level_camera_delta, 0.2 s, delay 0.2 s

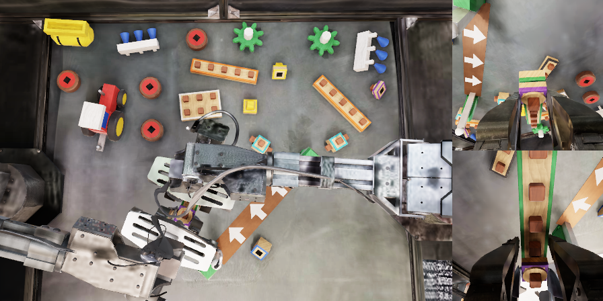R -69 713 -7, -12 96 -24, 93 2 -37, 31. L -81 691 -38, 7 96 25, -92 -3 38, 30. Camera 861, 0 99 12, 100 1 0

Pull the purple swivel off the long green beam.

R507542504502499493469 L511448506499500486470
